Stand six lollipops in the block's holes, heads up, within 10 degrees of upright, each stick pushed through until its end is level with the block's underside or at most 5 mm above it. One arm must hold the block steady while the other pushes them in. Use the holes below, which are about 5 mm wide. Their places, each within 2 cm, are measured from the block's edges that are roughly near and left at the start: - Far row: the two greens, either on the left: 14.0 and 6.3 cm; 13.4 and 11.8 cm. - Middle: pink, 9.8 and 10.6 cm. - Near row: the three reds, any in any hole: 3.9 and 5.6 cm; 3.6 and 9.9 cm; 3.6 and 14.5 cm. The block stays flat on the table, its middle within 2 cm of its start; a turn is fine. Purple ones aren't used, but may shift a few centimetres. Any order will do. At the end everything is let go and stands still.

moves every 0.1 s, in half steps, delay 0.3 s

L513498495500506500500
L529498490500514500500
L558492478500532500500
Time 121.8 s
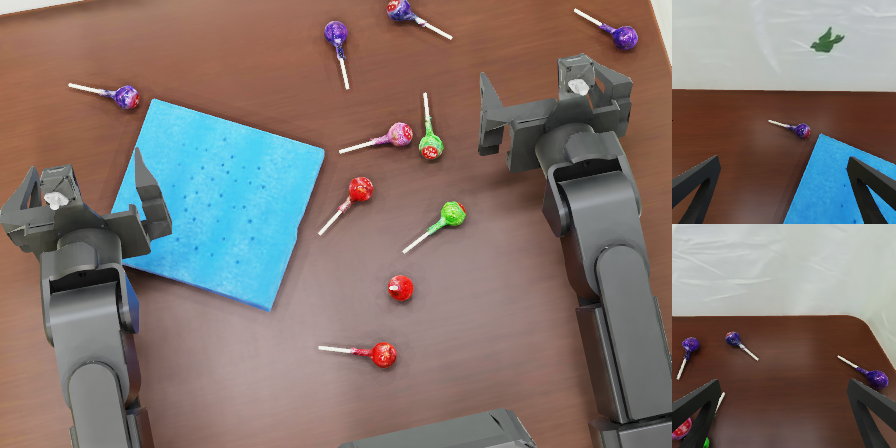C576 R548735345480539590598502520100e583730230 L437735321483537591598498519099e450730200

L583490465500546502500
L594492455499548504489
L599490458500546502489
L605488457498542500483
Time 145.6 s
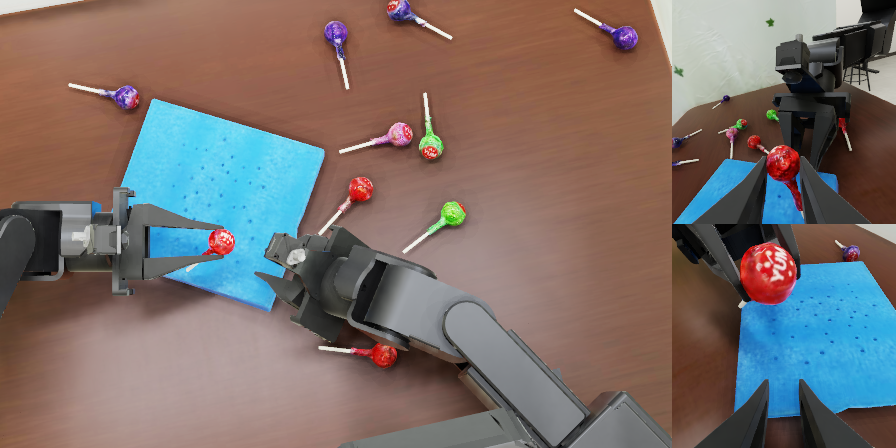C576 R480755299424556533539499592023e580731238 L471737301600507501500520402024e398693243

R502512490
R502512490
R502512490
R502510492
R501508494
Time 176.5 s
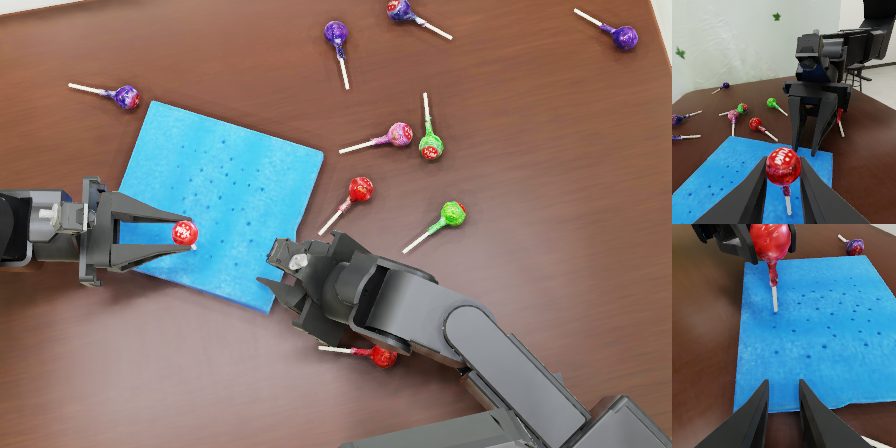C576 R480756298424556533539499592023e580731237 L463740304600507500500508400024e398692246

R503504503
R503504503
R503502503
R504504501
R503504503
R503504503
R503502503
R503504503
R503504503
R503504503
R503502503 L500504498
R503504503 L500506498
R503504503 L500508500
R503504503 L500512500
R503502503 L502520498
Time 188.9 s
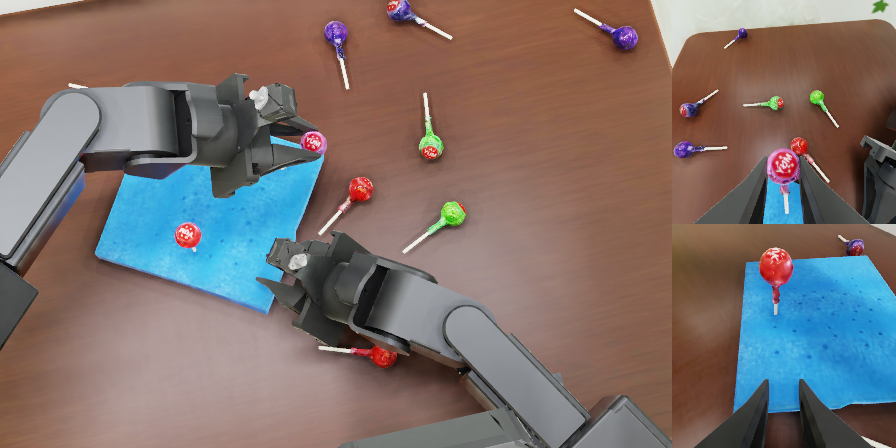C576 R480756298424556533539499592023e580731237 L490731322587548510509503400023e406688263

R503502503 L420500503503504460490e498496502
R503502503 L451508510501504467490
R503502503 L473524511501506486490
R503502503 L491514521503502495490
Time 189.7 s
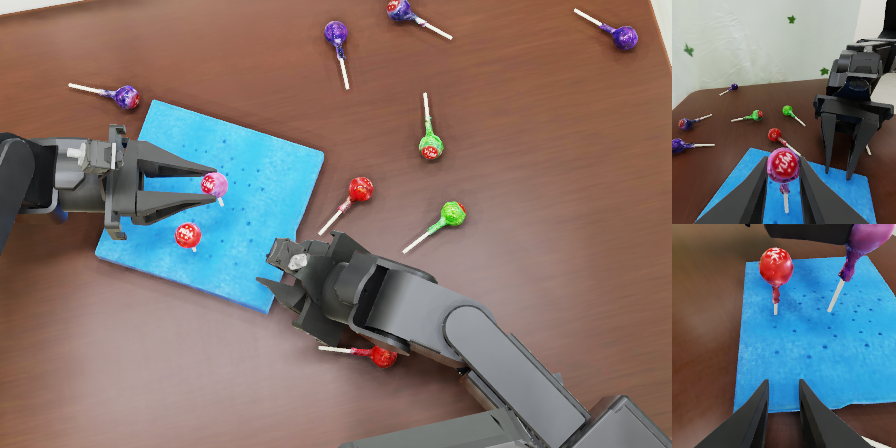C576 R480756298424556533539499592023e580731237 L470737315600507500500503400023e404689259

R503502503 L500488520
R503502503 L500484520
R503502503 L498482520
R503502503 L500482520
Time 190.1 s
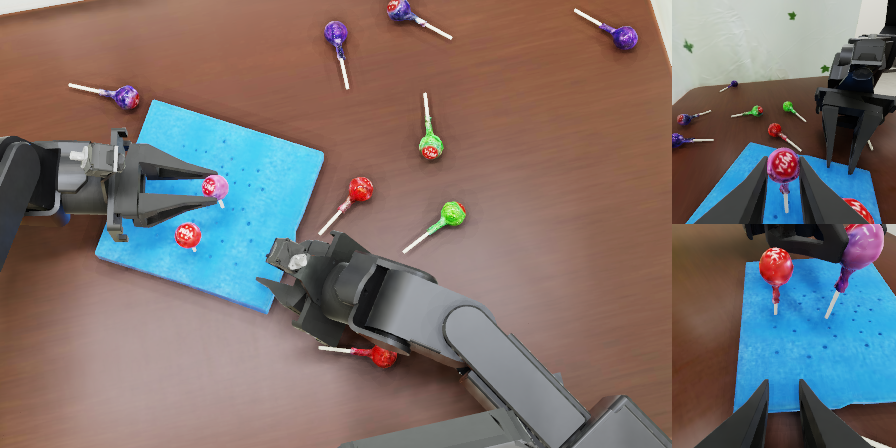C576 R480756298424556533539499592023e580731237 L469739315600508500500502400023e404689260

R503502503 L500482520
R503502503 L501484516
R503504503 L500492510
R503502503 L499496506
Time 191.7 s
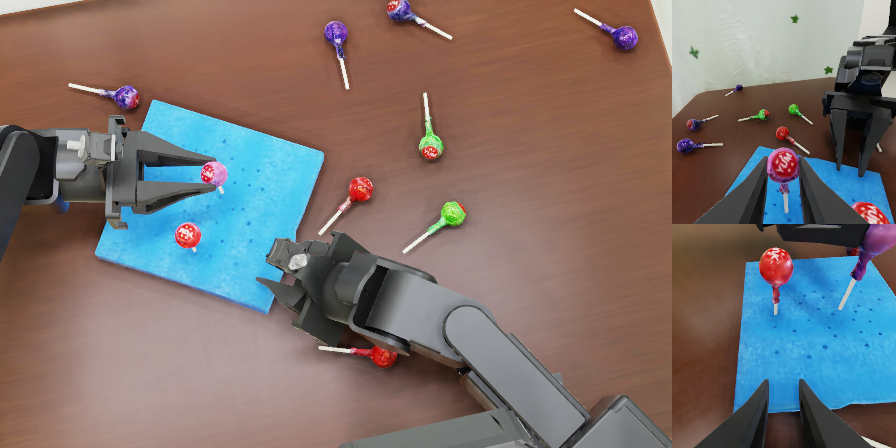C576 R480756298424556533539499592023e580731237 L469738318600507501501505400023e405688262

R503502503 L498506498
R503504503 L498506498
R503502503 L498506498
R503502503 L498506498
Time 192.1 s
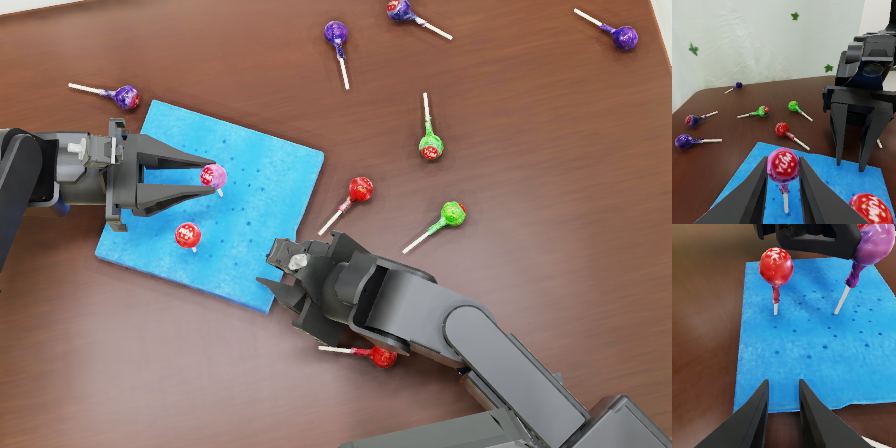C576 R480756298424556533539499592023e580731237 L469739318600507501501505400023e406689262

R503504503 L498504498
R503502503
R503504503
R503502503
R503504503
R503502503
R503504503
R503504503
R503502503 L500502500
R503504503 L500506498
R503504503 L500510498
R503504503 L502512498
R503502503 L502516498
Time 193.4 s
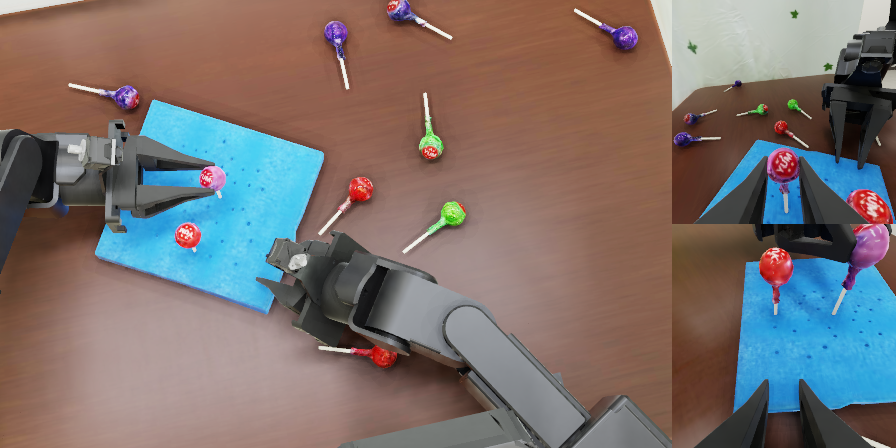C576 R480756298424556533539500592023e580731237 L468740318600508501501505400023e406689262

R503504503 L502520500
R503502503 L502524500
R503502503 L502526500
R503502503 L500512500
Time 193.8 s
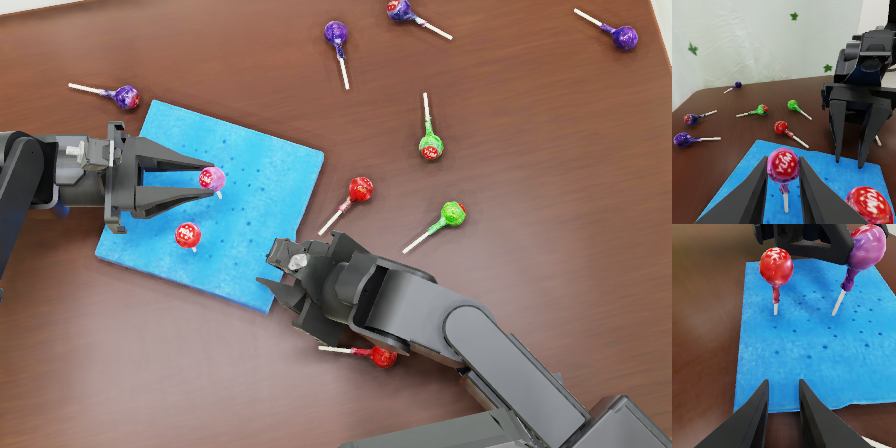C576 R480756298424556533539500592023e580731237 L468740318600506501500505400023e407689263

R504504501 L500508500
R503502503 L500506500
R503502503 L500504500
R503502503 L500504498
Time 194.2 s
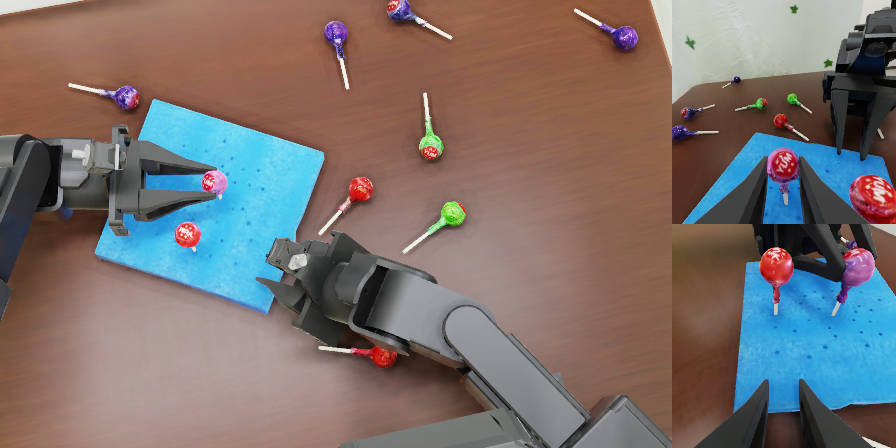C576 R480756298424556533539500592023e580731237 L468744318600508501500504400023e408690264

R504504501 L500504498
R503502503
R503504503
R503502503
R504504501
R503502503
R503502503
R503502503
R503504503
R503504503
R503502503 L500500500500500500517
R504504501 L500500500500500500517
R503504503 L500500500500500500514
R503502503 L502496498
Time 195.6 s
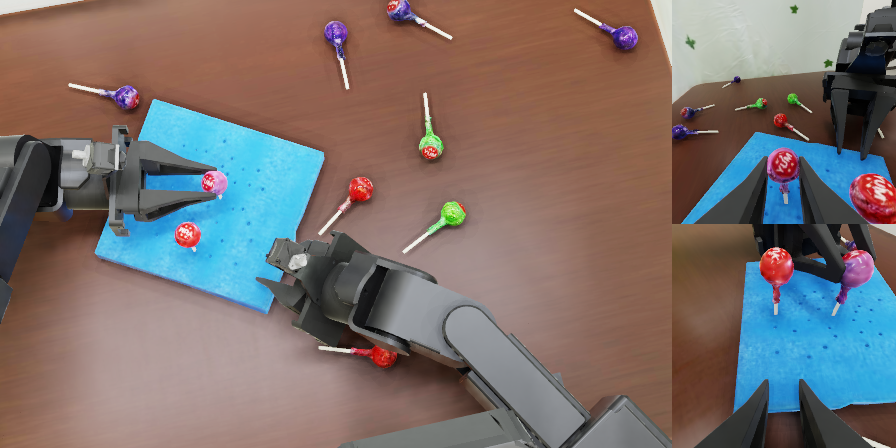C576 R480756298424556533539500592023e580731237 L468744318600508501500505400024e408690264

R503504503
R503504503
R504504501
R503502503 L498482500
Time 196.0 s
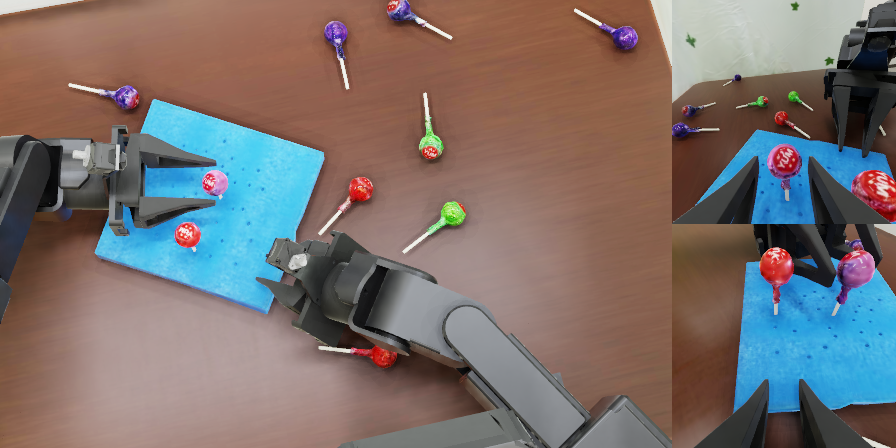C576 R480756298424556533539500592023e580731237 L468744318600508501501505400038e408689264

R503502503 L496466501
R503502503 L519428506503504505500
R503502503 L535404510504504511500
R503504503 L570398517512510513500
R503504503 L596420519514514519500
R503504503 L615442515511518523500
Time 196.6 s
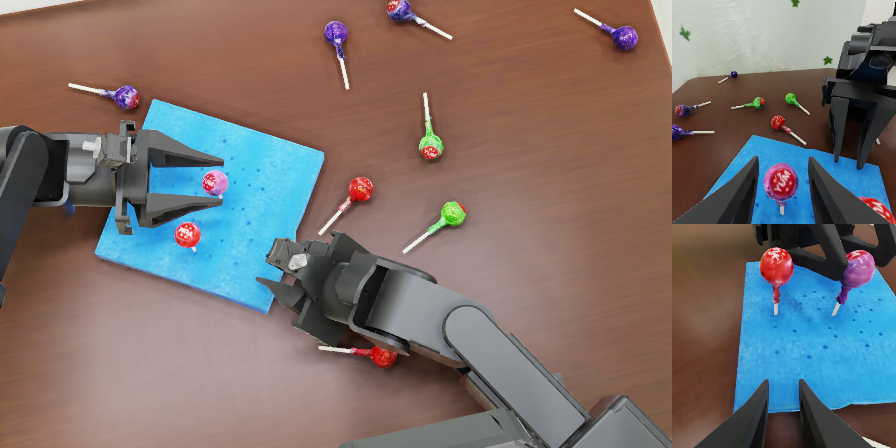C576 R480756298424556533539500592023e580731237 L473737318599515499499500400038e407689263

R503502503 L626454513513520523500e550490562
R504504501 L617462515512522529500e553466577
R503504503 L603480506510526541500
R503502503 L603486506507526542500
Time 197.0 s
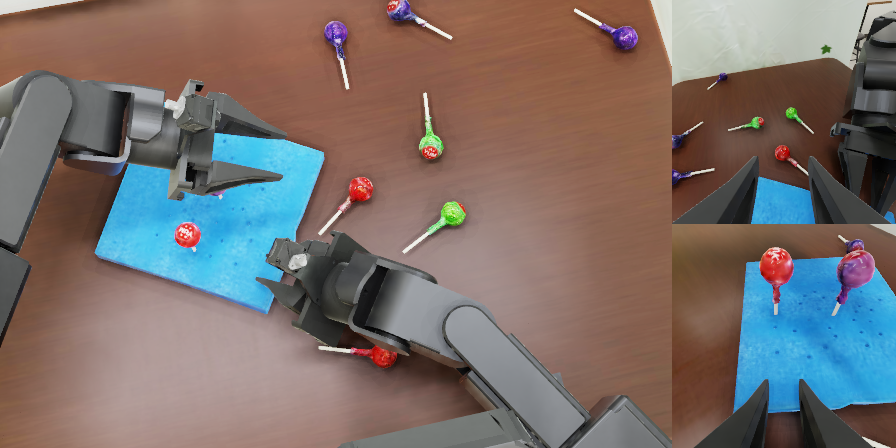C576 R480756298424556533539500592023e580731237 L493726322594533492490505401038e412688268

R503502503 L598496503504526548500
R504504501 L580506501500514549500
R503502503 L568516496497502551500
R503502503 L543542479492480556500
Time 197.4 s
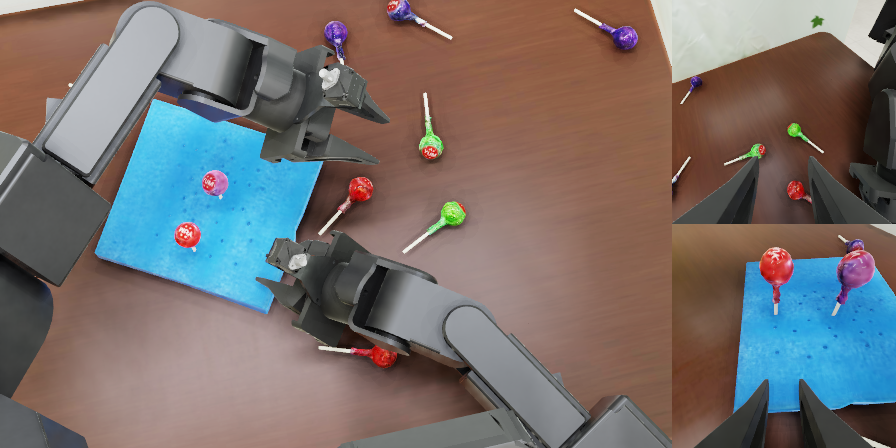C576 R480756298424556533539500592023e580731237 L515724322576562478470503405038e426680284

R503502503 L533552468490460555500
R503502503 L524552444489458549500
R503504503 L527550442491452543500
R503502503 L528558438494450538500
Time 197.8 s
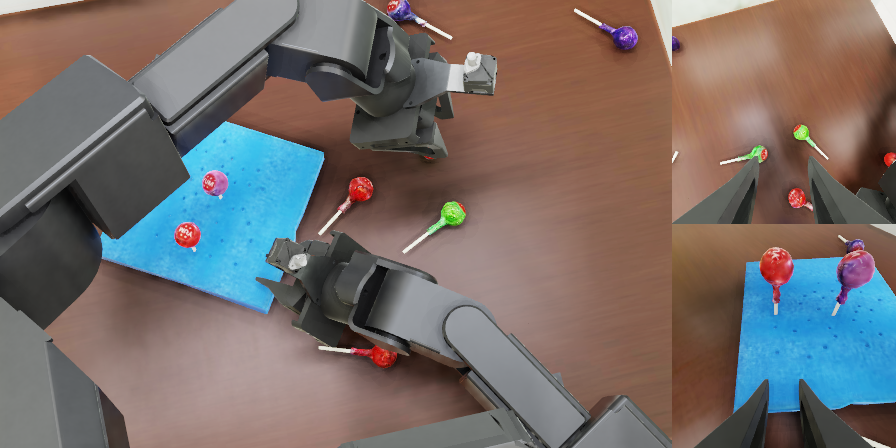C576 R480756298424556533539500592023e580731237 L525730324549586487492489401038e438672294

R504504501 L530562437498450536500
R503504503 L523552450500454529500
R503504503 L518544463503460523500
R504502501 L509530475503476515500e538506506
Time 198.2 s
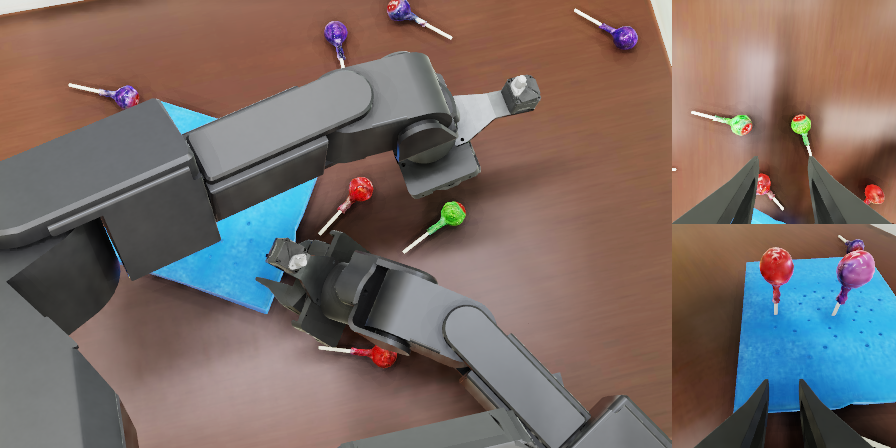C576 R480756298424556533539500592023e580731237 L526742319519598501541493409038e444678293

R503502503 L509518479499492506500e524488511
R503502503 L498506491501498506500
R503504503 L499494504
R503502503 L502494502
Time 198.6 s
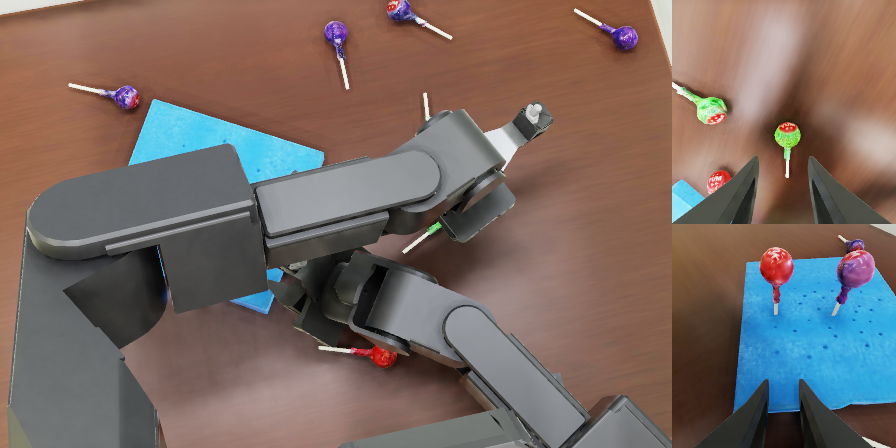C576 R480756298424556533539500592023e580731237 L529750312507600504560499420038e451684292

R503504503 L502496500
R503502503 L500496500
R503504503 L500496500
R503502503
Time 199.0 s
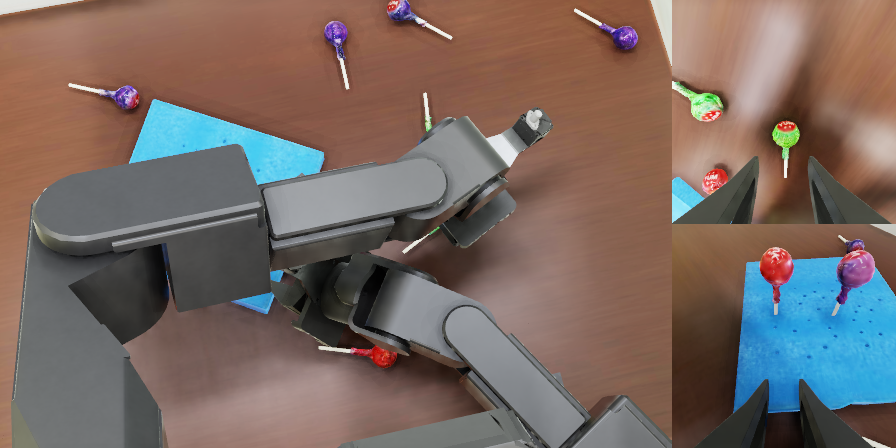C576 R480756298424556533539500592023e580731237 L529749313506600505560500420038e452683293

R503502503
R503502503
R503504503
R503504503
R503504503
R503504503
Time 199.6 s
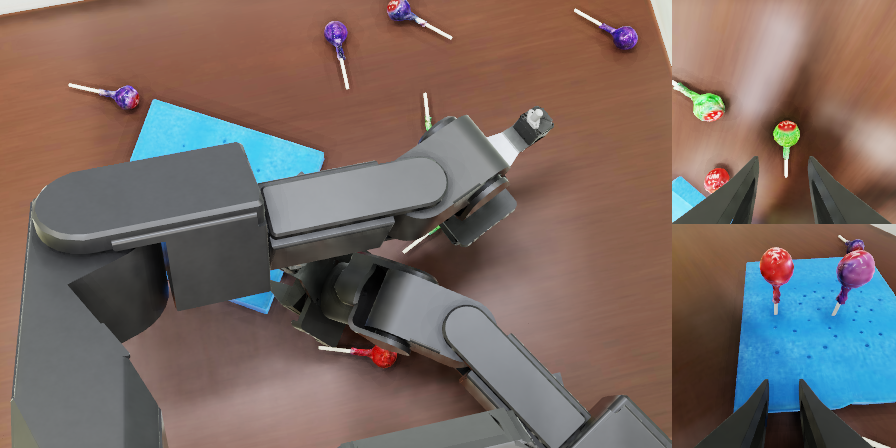C576 R480756298424556533539500592023e580731237 L529749313506600505560500420038e452683293

R503502503 L502510500
R503504503 L504518501
R503502503 L504536501
R503502503 L503552503
R503504503 L498556502e519514496
R504504501 L497554495e517514496
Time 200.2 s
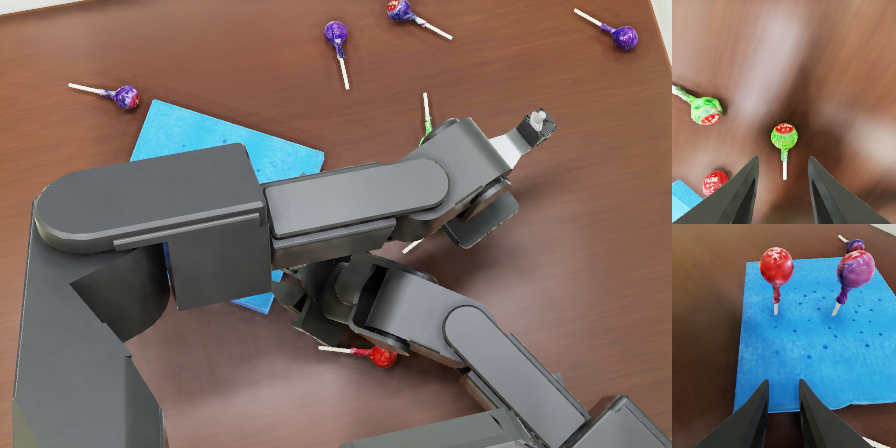C576 R480756298424556533539500592023e580731237 L530750314508599507559501419038e453683293

R503504503 L494536499
R503504503 L496524501
R503502503 L497518497
R503504503 L499516496
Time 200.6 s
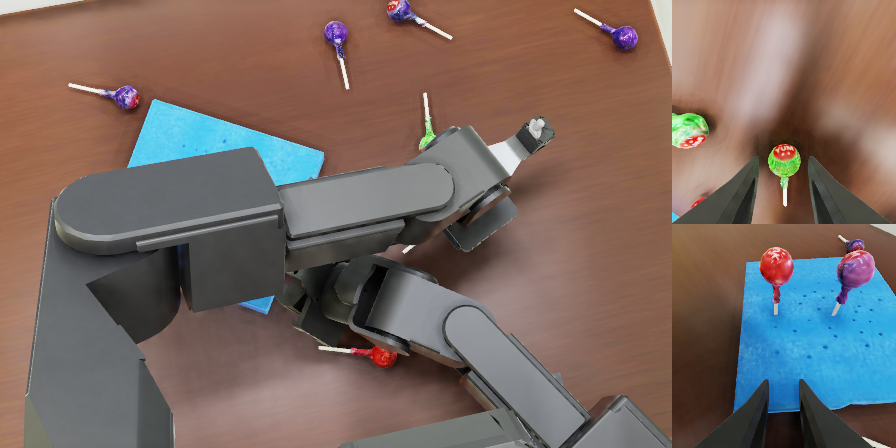C576 R480756298424556533539500592023e580731237 L530757315507600507559501420038e456684293

R503502503 L499514496
R503502503 L499514496
R503502503 L497514495
R503502503 L497514495
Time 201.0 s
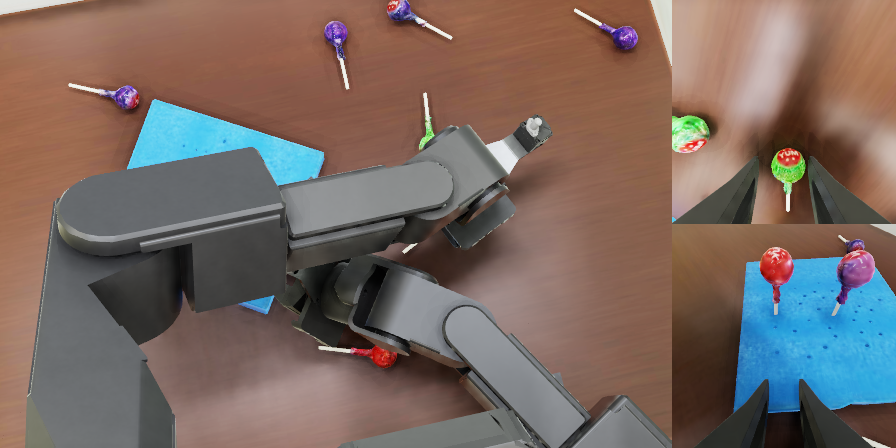C576 R480756298424556533539500592023e580731237 L530758315507600507559501420038e456684293

R503502503 L499510496498498500462
R503502503 L498504500500500500462
R503502503 L498502502500500500477
R503502503 L498500502500500500477
R503502503 L498502502500498500477
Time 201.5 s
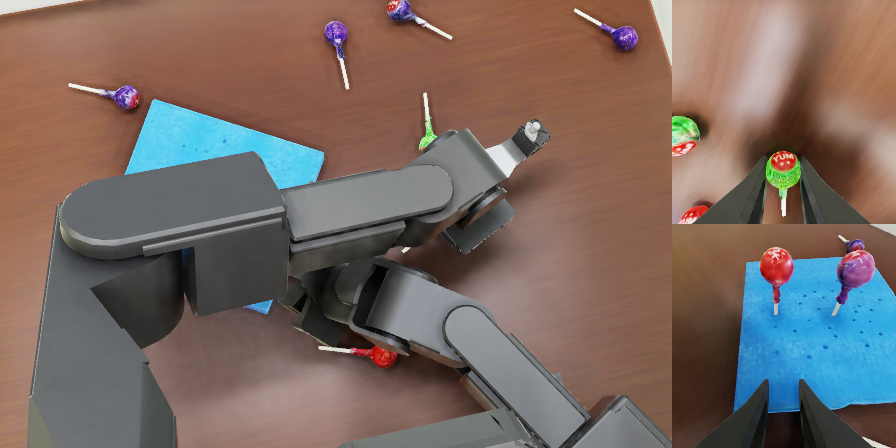C576 R480756298424556533539500592023e580731237 L530760314507600506560500420024e456685292

R503502503
R503502503
R503502503
R503504503
R503502503
R503502503
R503502503
R503502503
R503504503
R503504503
R503502503
R503502503
R503504503
R503502503 L500484500
R503502503 L498466500
R503504503 L494418501502504492490
R503502503 L490376506505506485490
R503504503 L469356522510508472490
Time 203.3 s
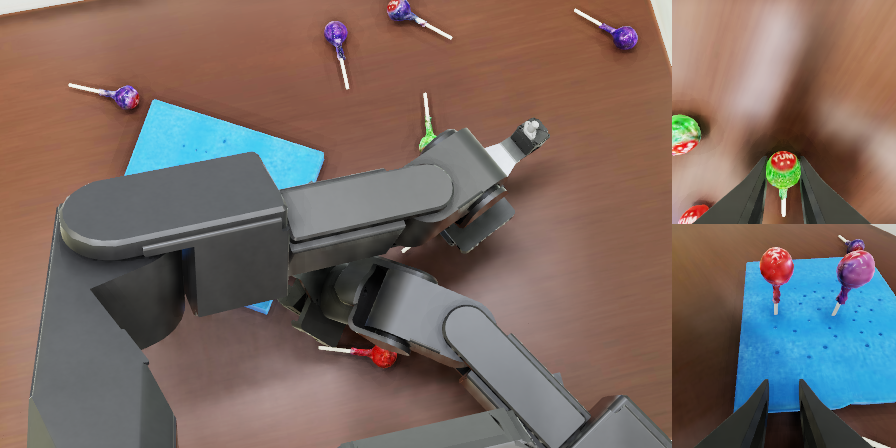C576 R480756298424556532539500592023e580731237 L529759313505600505561500421024e454684292

R503502503 L460360522512510462490
R503504503 L442384514514512454490
R503502503 L439394516520516447490
R503502503 L427408517520514447490
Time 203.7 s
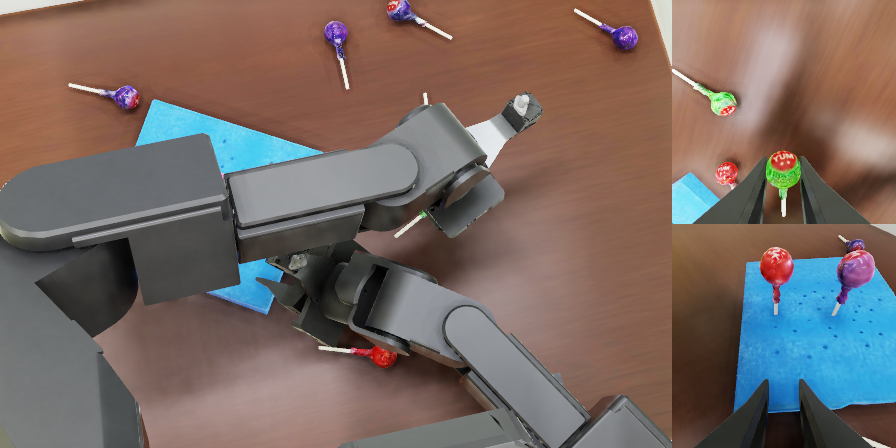C576 R480756298424556532539500592023e580731237 L524738315522597507558493419024e439678290

R503502503 L422418518522514447490
R503502503 L416432521523512450490
R503502503 L412448520521512449490
R503504503 L400466527520510453490
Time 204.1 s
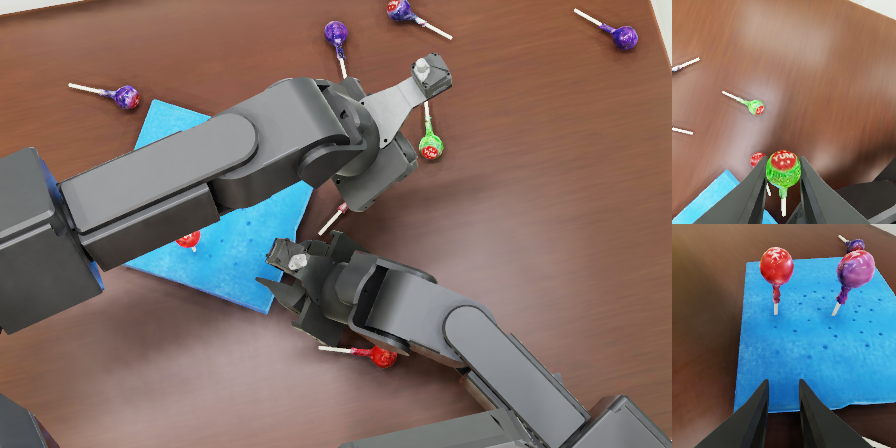C576 R480756298424556532539500592023e580731237 L511721320560579516543486411024e414674279

R503504503 L386476543523504458490
R503502503 L379492548523500462490e465514443
R503502503 L377506547520498463490e483526457
R503504503 L381530548518496465490
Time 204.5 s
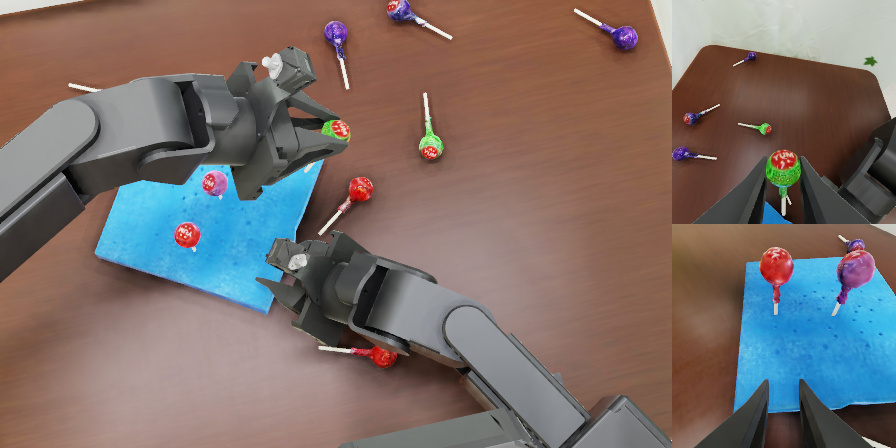C576 R480756298424556532539500592023e580731237 L494712322587546517525489404024e399674265

R503504503 L381548550517494471490
R503504503 L408562546509492475490
R503502503 L449568536507494479490
R503504503 L483560521503498486490
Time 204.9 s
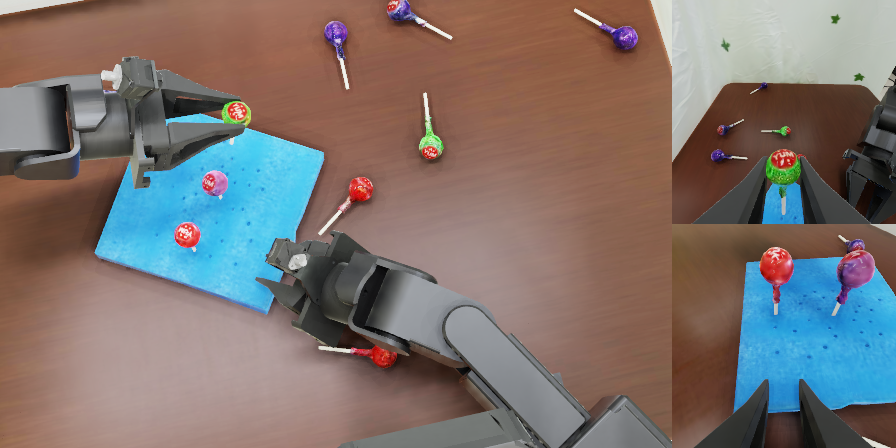C576 R480756298424556532539500592023e580731237 L470718327596521519519499402024e397679259

R503502503 L497548516500498492490
R503504503 L501538506
R503502503 L505524507
R505504503 L509508506
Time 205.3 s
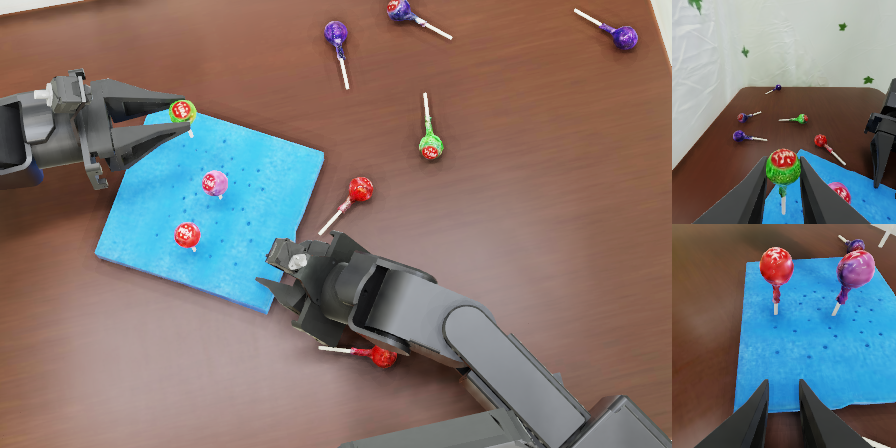C576 R480756298424556532539500592023e580731237 L462732331597509522522500402024e402684262

R503502503 L509502506
R505504503 L509498504
R503502503 L509496504
R503502503 L509492504
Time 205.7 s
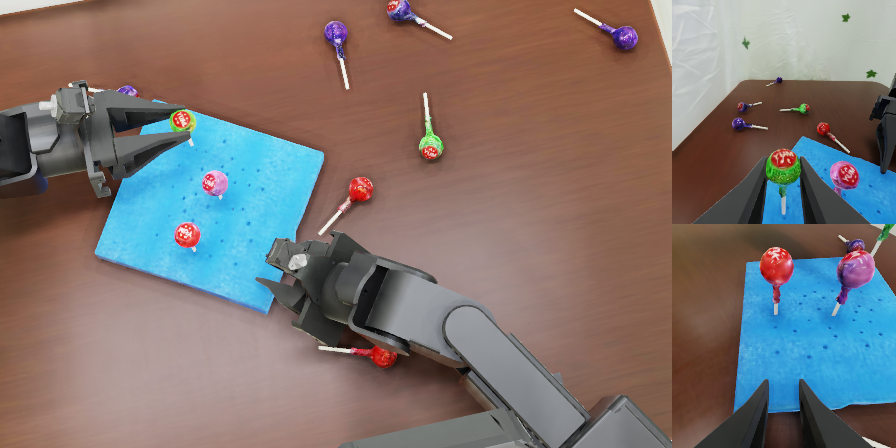C576 R480756298424556532539500592023e580731237 L462736332597509523523499403024e405685264

R503502503 L511492504
R503504503 L511492504
R503504503 L509492506
R503504503 L503492505
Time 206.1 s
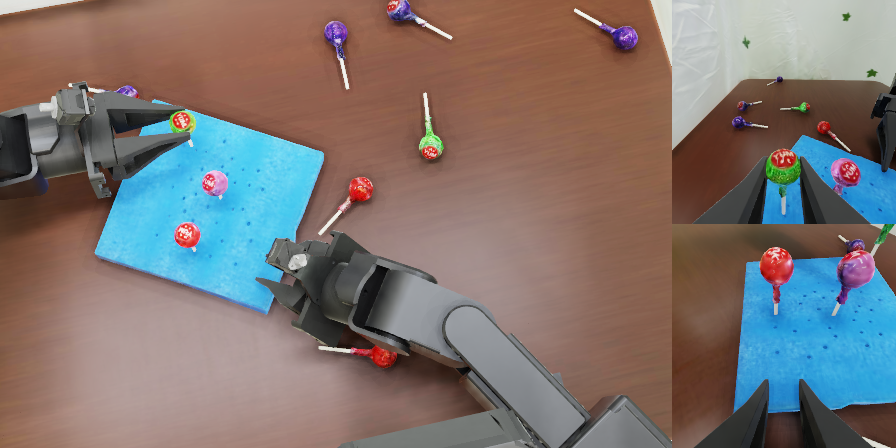C576 R480756298424556532539500592023e580731237 L462737332597509522523499403024e405685265

R503504503 L502496502
R503504503 L502496502
R503504503 L502496502
R503504503 L502496502
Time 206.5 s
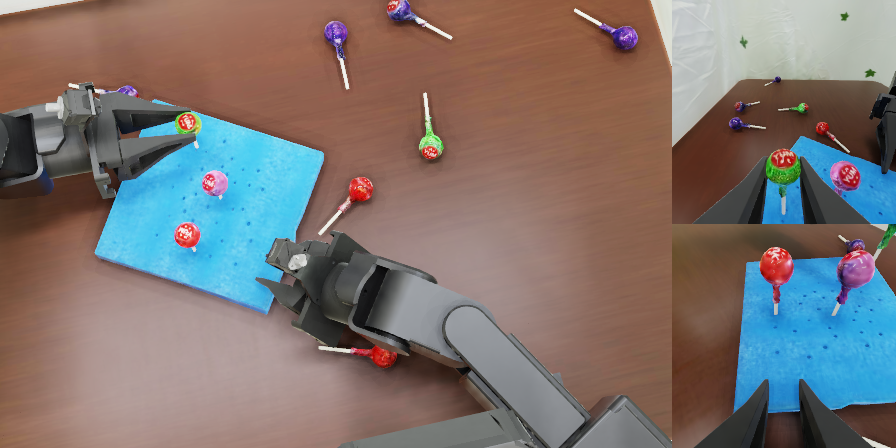C576 R480756298424556532539500592023e580731237 L463737332597509522522499402024e406686265

R503504503 L500496502
R503502503 L502496502
R503502503 L502496502
R503504503
R503502503
R503502503
R503502503 L498504500
R503502503 L498510500
R503504503 L498518500
R503504503 L494522499
R503502503 L492522500
R503502503 L492516500
R503504503 L494510501
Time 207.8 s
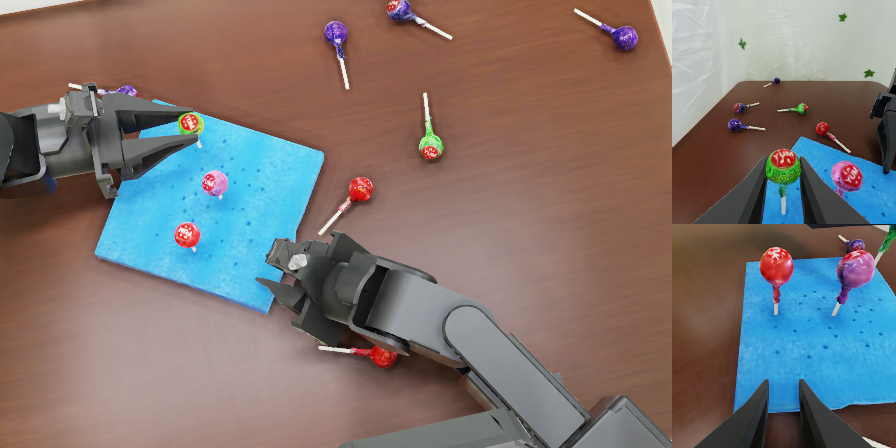C576 R480756298424556532539500592023e580731237 L463739331597508521521499402024e407686266

R503502503 L496504501
R503502503 L496504501
R503504503 L496504499
R503502503 L496504499
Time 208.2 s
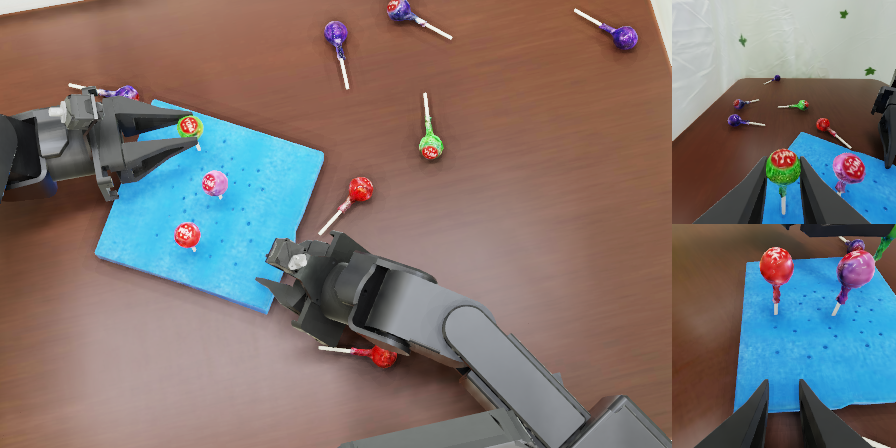C576 R480756298424556532539500592023e580731237 L463740332597508521522499402024e408686267

R503504503 L496504499
R503502503 L496504499
R503504503
R503504503
R503504503
R503504503
R503502503
R503502503
R503502503 L498502500
R503502503 L498504498
R503502503 L498508500
R503504503 L500512500
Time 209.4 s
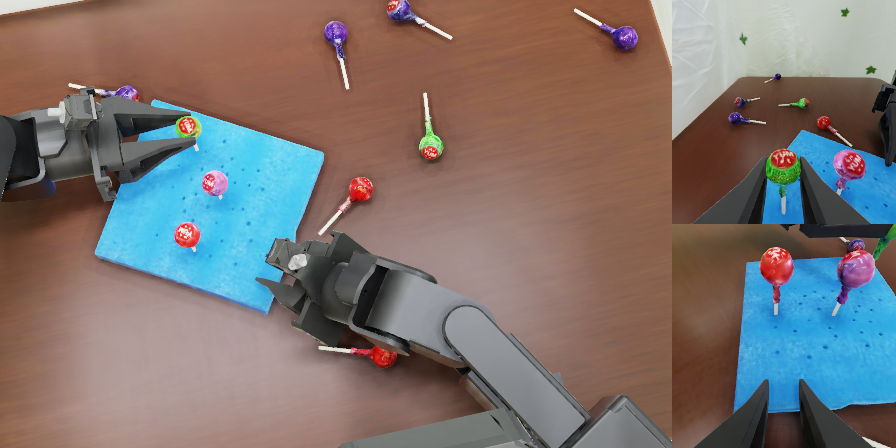C576 R480756298424556532539500592023e580731237 L462741331597509521522499402024e408686267

R503504503 L502518500
R505502503 L502518500
R505504503 L502514500
R503502503 L500512500
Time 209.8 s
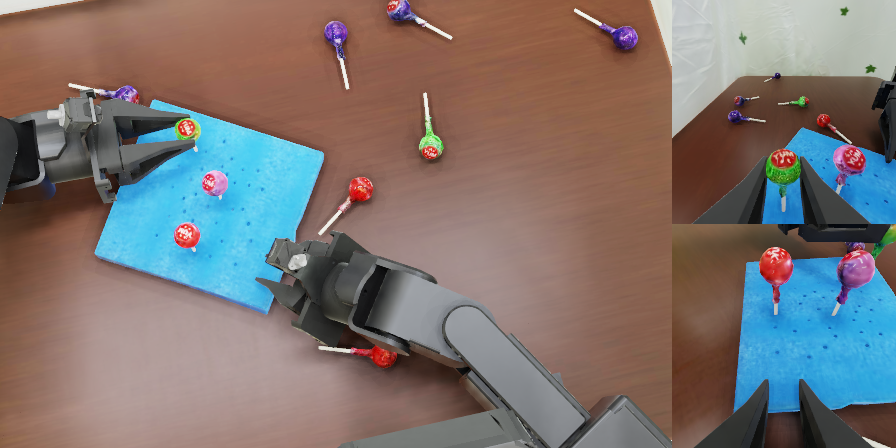C576 R480756298424556532539500592023e580731237 L462743331597509521522499402024e409686268

R503502503 L500510500
R503502503 L502508500
R505502503 L502506500
R503502503 L502504500
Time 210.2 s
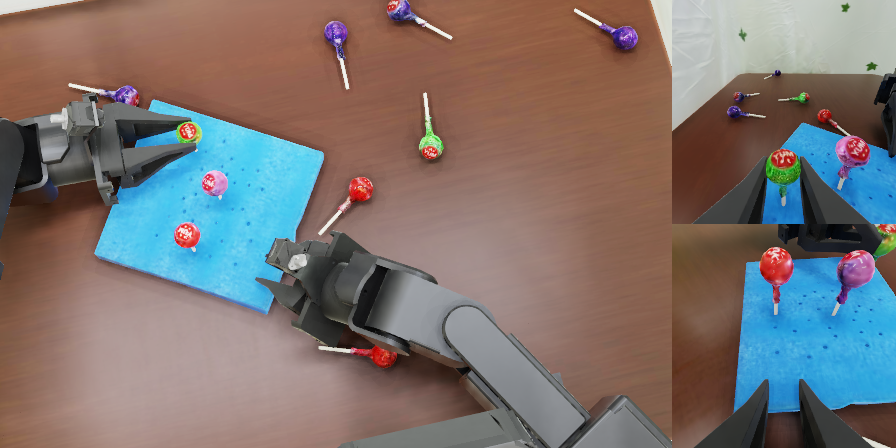C576 R480756298424556532539500592023e580731237 L462745331597508522522499402024e410687269

R505504503 L502504500
R503502503 L502506500
R503504503 L502506500
R503502503 L502504500
R505502503 L502504498
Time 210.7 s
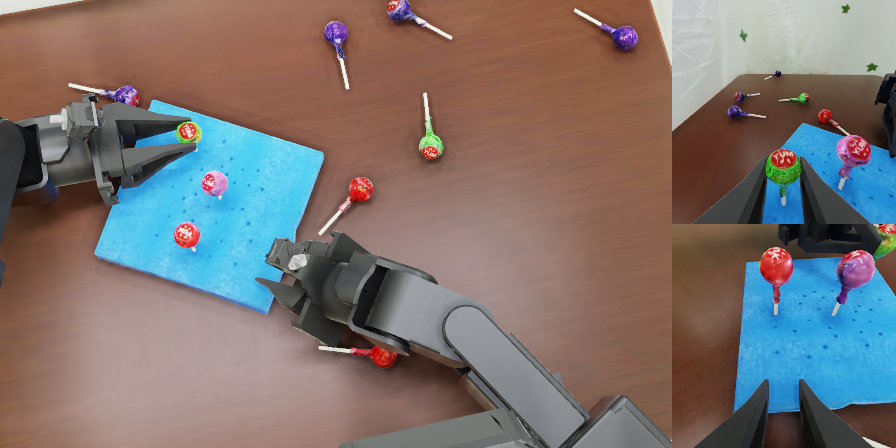C576 R480756298424556532539500592023e580731237 L462745331597508522522499402024e411687269

R505504503 L502504498
R503502503 L502504500
R503502503 L502504498
R505504503 L500504498
R505504503 L500504498
R505504503 L500504498
R503502503 L502504498500500500516
R503502503 L500504500500500500516
R505504503 L500504498500500500514
R505504503
R503502503 L500494498
